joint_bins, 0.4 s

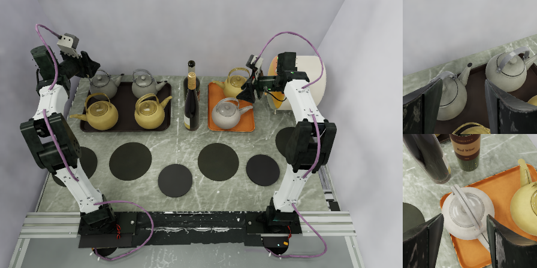R joints -2 111 101 -44 -58 -48, 460 -189 214, 34 84 -42, 92 -39 -3, 50. L joints 20 112 94 3 42 8, 560 401 259, 91 -36 -20, -37 -93 3, 49. Camera -171 -6 925, 52 -3 -85, -1 -100 3

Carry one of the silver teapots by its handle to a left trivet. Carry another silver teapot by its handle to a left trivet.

131 144 146 110 128 111 148 133 157 159 112 138 139 149
